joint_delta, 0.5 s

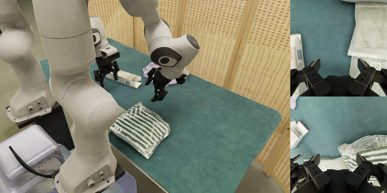R joints -1 0 4 -151 41 133 -54, 369 -150 117, -17 47 -86, -40 -83 -38, 85. L joints -30 -3 1 -165 -53 164 59, 314 88 75, 1 -26 -96, -99 -14 3, 85. Camera -196 -708 721, 54 56 -62, 72 -69 0

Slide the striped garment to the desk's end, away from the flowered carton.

R470418487414350518709501 L524406312421768506110499
